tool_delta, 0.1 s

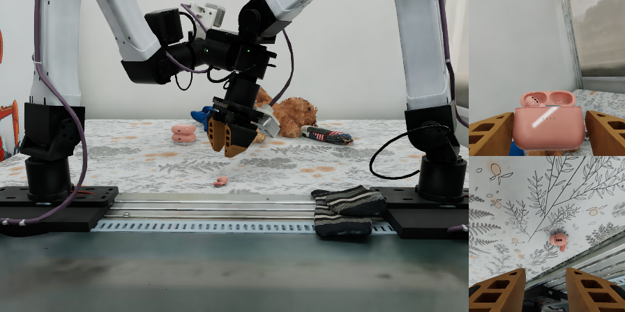R -21 197 756, -32 94 -13, 57 8 -82, 33. L -7 6 998, 71 -20 68, 71 22 -67, 60. Camera 263, 0 27 96, 100 0 0

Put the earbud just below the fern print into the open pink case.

R503513516492499502499 L500500500500500500490
